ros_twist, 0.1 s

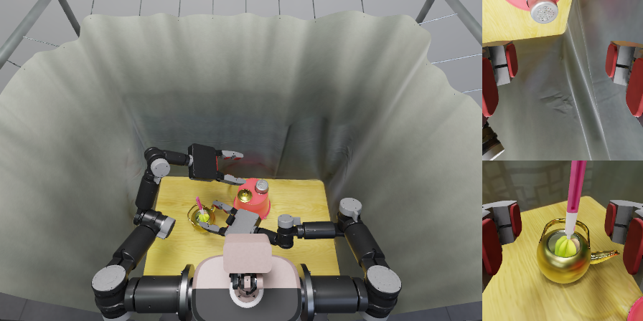R 388 170 205, 45 80 -41, 87 -49 0, 103. L 537 15 382, 21 -77 -60, 97 8 24, 106. Camera -108 10 1445, 55 0 -84, 0 -100 0

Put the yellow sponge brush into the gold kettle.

right_twist: {linear: {x: -0.007, y: -0.012, z: 0.013}, angular: {x: 0.00, y: 0.00, z: 0.00}}
right_gripper: {position: 0.106}
left_twist: {linear: {x: 0.000, y: 0.000, z: 0.000}, angular: {x: 0.00, y: 0.00, z: 0.00}}
left_gripper: {position: 0.106}
